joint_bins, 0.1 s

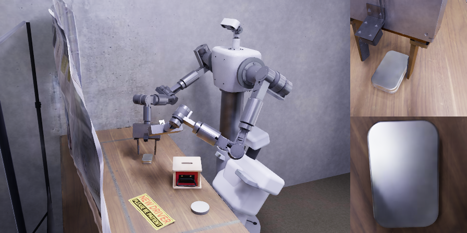R joints 155 -102 -123 -43 32 94 -32, 552 -14 61, 9 19 -98, 91 -41 1, 93. L joints -121 -75 126 -99 -75 72 47, 509 98 226, -1 -86 -50, -100 2 0, 82. Camera 994 1674 924, -32 -88 -34, -94 35 0

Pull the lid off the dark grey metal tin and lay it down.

129 127 127 128 128 128 128 254 128 128 128 128 128 128 128 218
